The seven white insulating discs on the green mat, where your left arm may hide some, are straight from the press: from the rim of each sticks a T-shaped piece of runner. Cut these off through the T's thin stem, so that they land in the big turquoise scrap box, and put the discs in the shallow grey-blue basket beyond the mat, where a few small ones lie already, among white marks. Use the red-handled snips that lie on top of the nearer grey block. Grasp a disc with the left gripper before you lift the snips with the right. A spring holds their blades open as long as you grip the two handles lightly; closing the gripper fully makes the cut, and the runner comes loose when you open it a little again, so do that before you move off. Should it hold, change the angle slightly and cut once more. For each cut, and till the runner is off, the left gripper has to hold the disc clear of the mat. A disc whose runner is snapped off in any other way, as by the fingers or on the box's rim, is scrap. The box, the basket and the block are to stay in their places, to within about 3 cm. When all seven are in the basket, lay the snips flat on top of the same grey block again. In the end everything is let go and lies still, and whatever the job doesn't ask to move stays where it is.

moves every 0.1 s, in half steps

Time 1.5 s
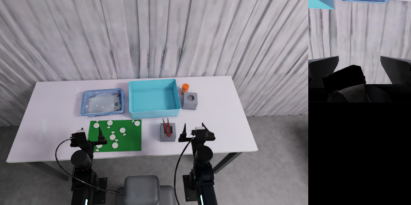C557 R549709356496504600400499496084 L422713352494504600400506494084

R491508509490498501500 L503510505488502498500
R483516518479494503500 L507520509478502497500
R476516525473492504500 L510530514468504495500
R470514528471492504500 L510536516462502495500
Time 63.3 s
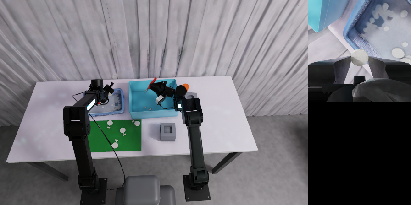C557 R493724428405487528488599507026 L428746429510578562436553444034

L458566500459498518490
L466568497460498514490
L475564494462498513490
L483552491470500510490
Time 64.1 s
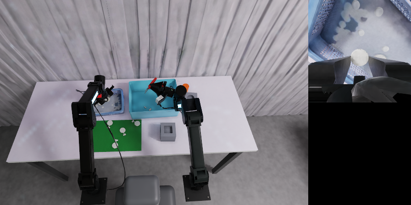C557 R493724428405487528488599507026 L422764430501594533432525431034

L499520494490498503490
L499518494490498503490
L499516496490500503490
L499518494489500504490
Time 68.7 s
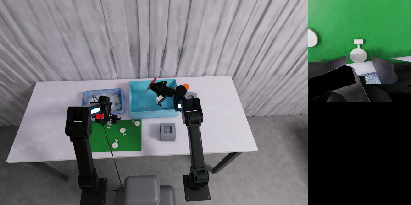C557 R493724428405487528488599507026 L429771389500598517401498511051

L504498503
L504498503
L504498503
L504498503
L504498501
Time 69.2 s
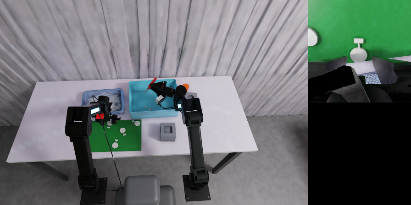C557 R493724428405487528488599507026 L429771389501598518401499512051

hold
hold
hold
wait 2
L500506500
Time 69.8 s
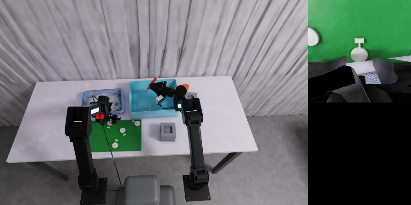C557 R493724428405487528488599507026 L429771389502598518401500512051

L500512500
L500516500
L500520500
L500518500
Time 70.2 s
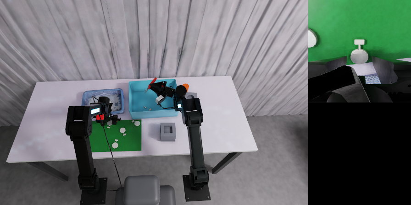C557 R493724428405487528488599507026 L429774390502598519401500512051

L500512500
L500506500
L498504498498500500460
L498504498498500500460
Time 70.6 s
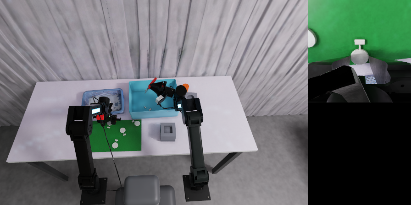C557 R493724428405487528488599507026 L429774390502598519401500512036

L499506496498500502461
L499504496498500502466
L499504496498500502466
L498504498498500500466
L498504498
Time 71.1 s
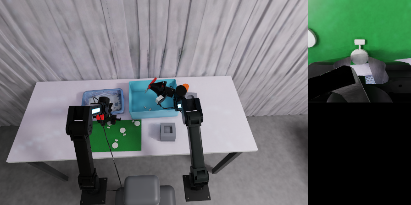C557 R493724428405487528488599507026 L429774390502598519401500512034

L498504498
L499504496
L499504496
L499504496
L499504496
L499504496
L499504496
L501482492500500500490
L502462488502498500490
L511434492512490498490
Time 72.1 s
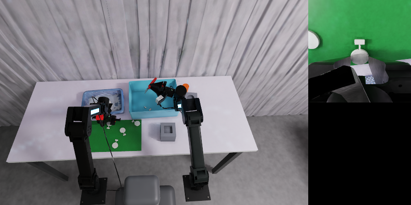C557 R493724428405487528488599507026 L429771388503598519401500511034

L521416505523482495490
L530422514529476492490
L534434519532474488490
L531442521533472485490
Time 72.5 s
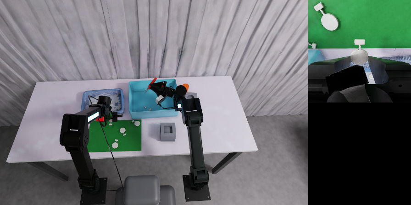C557 R493724428405487528488599507026 L435758389504593535400505498034

L531440525535472483490
L533440525535472481490
L533440525535474479490
L533442525534476477490
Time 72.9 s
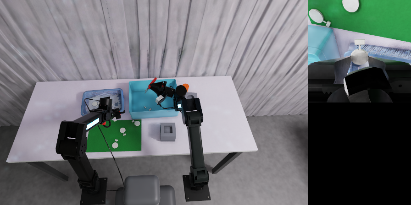C557 R493724428405487528488599507026 L441749392508584553403519485034

L532442527534476475490
L535444525532478472490
L535446523533478470490
L535448523531480468490
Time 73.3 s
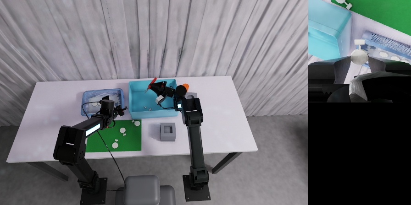C557 R493724428405487528488599507026 L448742394514572568410538478034

L533448525531482468490
L535450523531484466490
L537452522531486464490
L537452522530488462490
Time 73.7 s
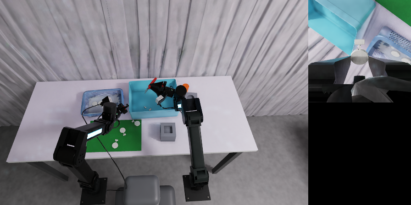C557 R493724428405487528488599507026 L454737397520557580422559478034

L537452522528488460490
L538456518528490460490
L540458516528492460490
L538458518526494459490
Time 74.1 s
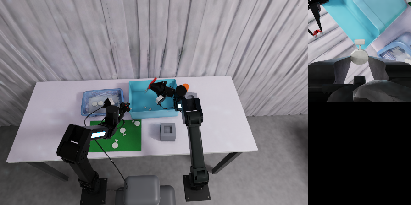C557 R493724428405487528488599507026 L461733399527539588439578484034

L538458518526494459490
L538458516526496457490
L536458515526498457490
L538456518524498457490
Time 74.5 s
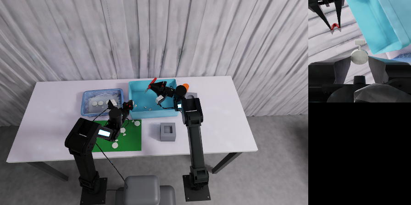C557 R493724428405487528488599507026 L468729402532521592461592493034

L540458520524500457490
L540460528522500461490
L538462530519502468490
L530466527516500474490
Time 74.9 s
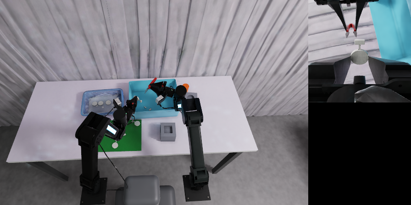C557 R493724428405487528488599507026 L475725407536504593481598503034

L520476515511500483490
L514482514506500489490
L512484516505500493490
L512486516
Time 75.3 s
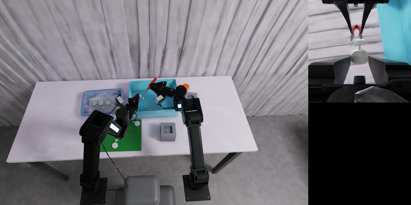C557 R493724428405487528488599507026 L478724410536499593487599506034

L510488514
L510490514
L510494512
L512494512503500496490
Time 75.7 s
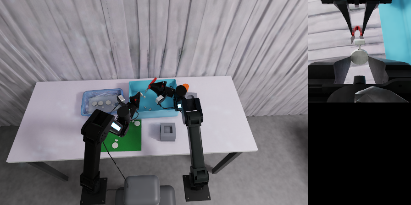C557 R493724428405487528488599507026 L480724413537498593487599507034

L509492507
L504490503
L502488500
L502488500
L502488500
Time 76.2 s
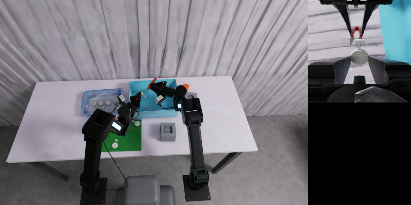C557 R493724428405487528488599507026 L480724413537498593488599507034

L502488500
L502490500
L500492500
L500494500
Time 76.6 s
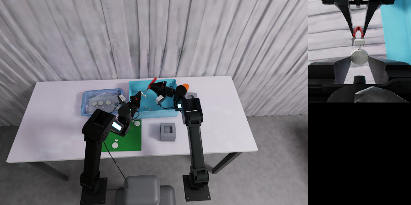C557 R493724428405487528488599507026 L481723413536497593489599508034

hold
hold
hold
L504498511
L509498522
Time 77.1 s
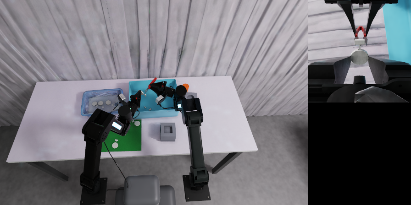C557 R493724428405487528488599507026 L481721415536495593489599509034

L508506517
L508514513
L508512513
L510510514
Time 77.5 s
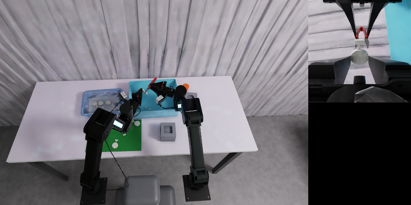C557 R493724428405487528488599507026 L483721418536495593490599509034

L506512511
L506512511
L506510511
L506510511
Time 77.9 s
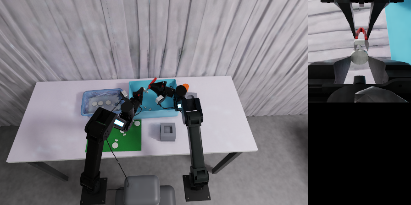C557 R493724428405487528488599507026 L484721420536495593489599509034

L505510507
L502512502
R500500500500500500474 L502510500
R500500500500500500474 L500510500
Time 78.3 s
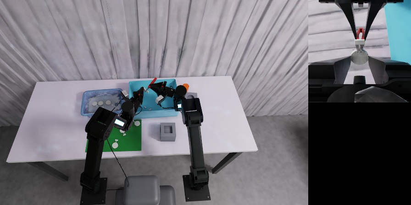C557 R493724428405486528488599507018 L484722420536496593489599509034

R500500500500500500483 L502508500
R500500500500500500484 L500508500
R500500500500498500484 L500506500
R500500500500498500514 L500506500
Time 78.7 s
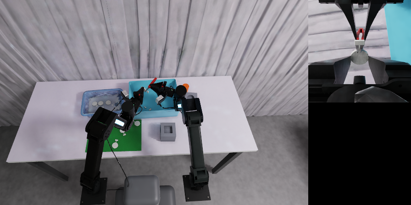C557 R493724428405486528488599507018 L484722420536496593489599509034

L500506500
R500502500500500500496 L500506500
R500502500500500500487
R500502500500500500491
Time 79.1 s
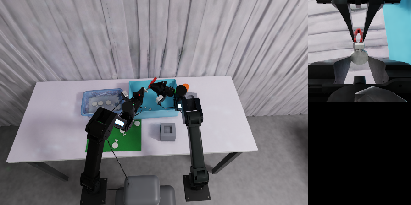C557 R493723428405486528488599507020 L484723421536497593489599508034

hold
hold
hold
hold
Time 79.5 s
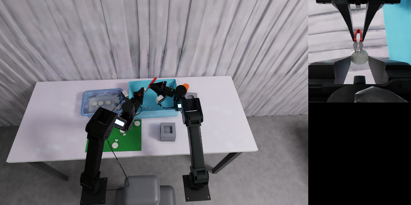C557 R493723428405486528488599507020 L484723420536497593489599508034

hold
hold
hold
hold
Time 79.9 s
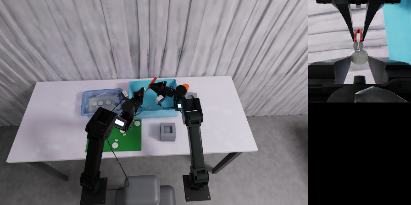C557 R493724428405486528488599507019 L484723420536497593489599508034

R500500500500500500506 L488500482
R500500500500500500506 L477500464
L461478464493494505490
L452458471487488508490
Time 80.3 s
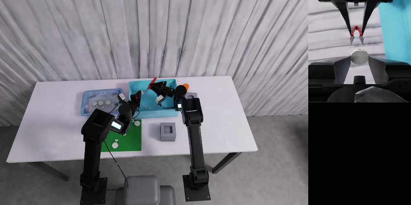C557 R493724428405486528488599507026 L479721415534501594487599504034

L449450493476482513490
L448460511465478515490
L447476519461478521490
L443488516459478520490
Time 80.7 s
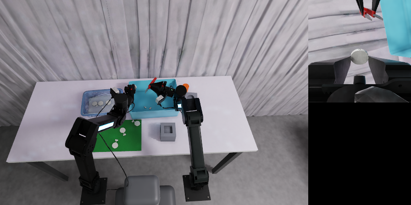C557 R493724428405486528488599507026 L470711417521521595479596484034

L438514511458482524490
L434526507458486526490
L433542504459492528490
L431546500459496528490
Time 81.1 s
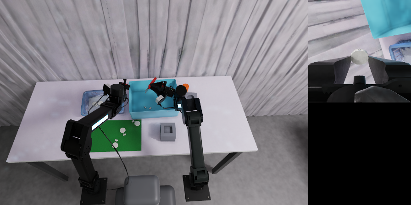C557 R493724428405486528488599507026 L457715419508547588467585458034

L458532500475500519490
L462538497475502517490
L458544500473504518490
L458540500477504517490
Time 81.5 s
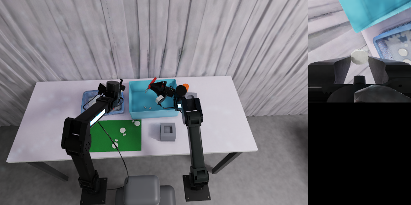C557 R493724428405486528488599507026 L449723419503562579458572445034

L456544498478506515490
L456548500475510517490
L456546500476508515490
L456550498476510515490
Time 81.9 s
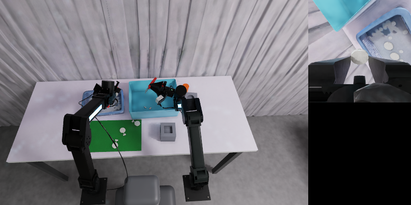C557 R493724428405486528488599507026 L440732418500573568449559437034

L456552498474512514490
L456548498476510515490
L454550497474512514490
L454552497474514512490
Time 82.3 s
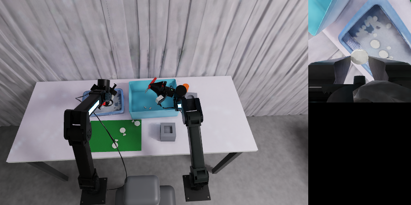C557 R493724428405486528488599507026 L431742418498583555441543432034

L454548495476512511490
L454550495474512510490
L454552499473514508490
L456550496473514508490
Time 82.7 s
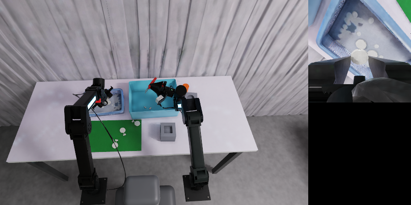C557 R493724428405486528488599507026 L422752419497591541434529431034

L455552491473514506490
L456550494473514504490
L458548494475514504490
L473532492483510504490
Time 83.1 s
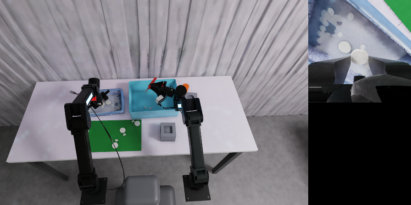C557 R493724428405486528488599507026 L414761418497596527428516433034

L481524493486508502490
L482522497488508500490
L480524495486508500490
L481522493488506500490
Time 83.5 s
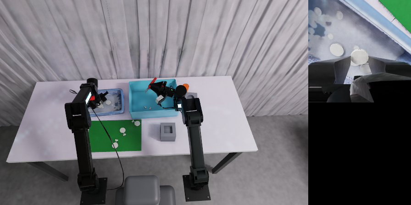C557 R493724428405486528488599507026 L410765418497598520424511436034

L486516496490504501490
L490514497492504501490
L490514497492504501490
L488514496492502501490
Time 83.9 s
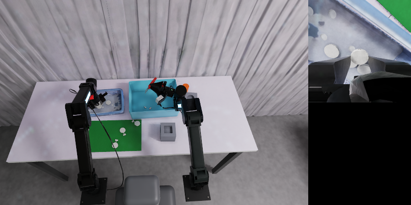C557 R493724428405486528488599507026 L408768418498599516423508437034

L488514496492502501490
L491510495494502501490
L495506493496502499518
L497502495498500500518
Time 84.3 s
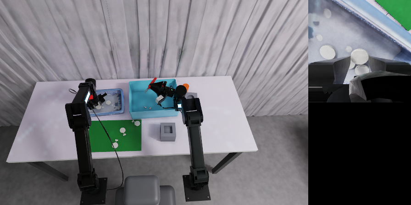C557 R493724428405486528488599507026 L407769417498599514422507438042

L498502498498500500515
hold
hold
hold
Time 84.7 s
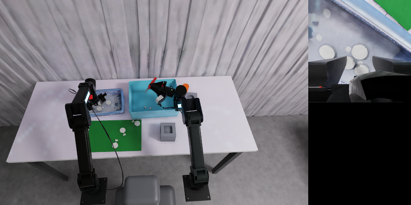C557 R493724428405486528488599507026 L407769417498599513422507438051

hold
hold
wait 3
L503468496498508502500
L503436494496518501500
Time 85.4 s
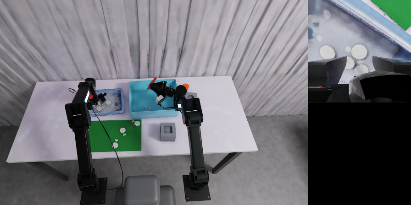C557 R493724428405486528488599507026 L407766417498599512420506440051

L519420464496530501500
L536420436496538501500
L543452427496534501500
L544482434498528502500
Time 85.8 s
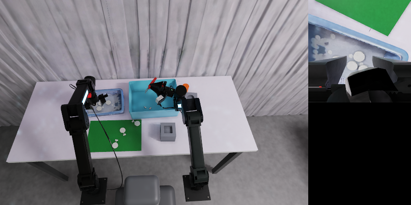C557 R493724428405486528488599507026 L412755405499600508410503457051

L539498437498522500500
L523494467502514500500
L523496469504512501500
L531502454504512501500
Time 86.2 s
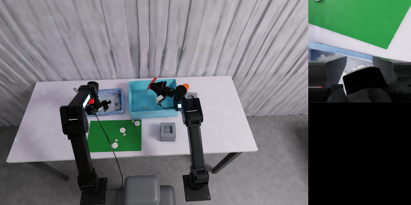C557 R493724428405486528488599507026 L418755395500600506406502465051

L537504439500514500500
L525500467502510500500
L525500467504512501500
L529502452504514501500
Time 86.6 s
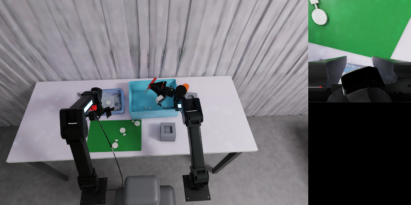C557 R493724428405486528488599507026 L423757385500600505404502472051

L537502439502516500500
L525500465502510500500
L525502465502510500500
L529504452502512500500
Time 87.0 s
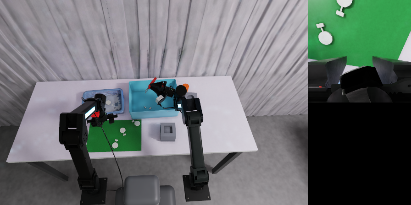C557 R493724428405486528488599507026 L428758375501600504402501480051

L537504439500516500500
L525500465502510500500
L523504465502510500500
L529508452502514500500
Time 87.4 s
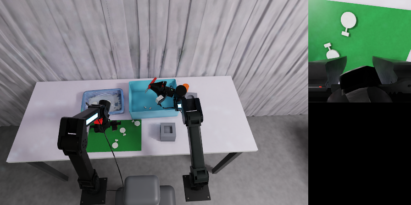C557 R493724428405486528488599507026 L434759365501600503401501488051

L535510442500518500500
L532518450502520500500
L526524459502520500500
L523522467502518500500
